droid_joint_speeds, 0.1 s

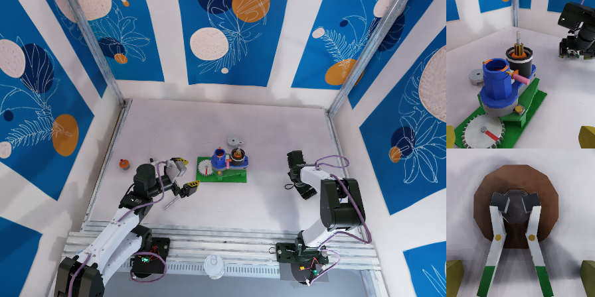R joints 5 93 44 -29 27 65, 294 -358 16, 23 -43 -87, -89 -46 0, 85. L joints -16 42 21 6 38 10, 233 135 201, 55 -80 -24, -82 -57 0, 88. Camera -165 18 991, 55 0 -84, 4 -100 3

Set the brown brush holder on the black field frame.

[0.00, 0.00, 0.00, 0.00, 0.00, 0.00, 0.54, 0.00, 0.00, 0.00, 0.00, 0.00, 0.00, 0.05]
